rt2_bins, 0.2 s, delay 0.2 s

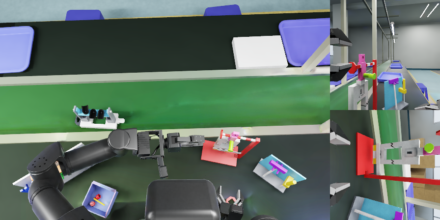R 182 -229 110, 89 -18 -41, -20 -98 0, 71. L 339 -90 319, 8 -100 0, 1 0 -100, 33. Camera 76 23 1252, 38 2 -92, 1 -100 -2

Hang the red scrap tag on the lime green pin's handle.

0 110 127 123 132 148 128 87 128 128 126 129 128 128 174
